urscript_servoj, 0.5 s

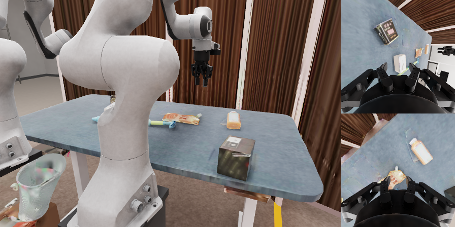R joints 4 21 -4 -106 1 128 -12, 639 -248 194, 2 -2 -100, -55 -84 1, 48. L joints 18 22 7 -114 -48 111 1, 556 346 166, 10 -68 -73, 8 -72 69, 68. Camera -355 -527 393, 86 38 -33, 41 -91 0
servoj([0.0729, 0.3701, -0.0771, -1.8512, 0.0116, 2.2374, -0.2051]) # right
rq_move(110) # right
servoj([0.3191, 0.3812, 0.1140, -1.9852, -0.8374, 1.9414, 0.0154]) # left
rq_move(51) # left

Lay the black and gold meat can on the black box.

servoj([0.0615, 0.3870, -0.0686, -1.8301, 0.0332, 2.2134, -0.2327]) # right
servoj([0.4041, 0.5931, 0.0273, -1.9856, -1.4971, 2.1650, 0.1149]) # left
rq_move(74) # left
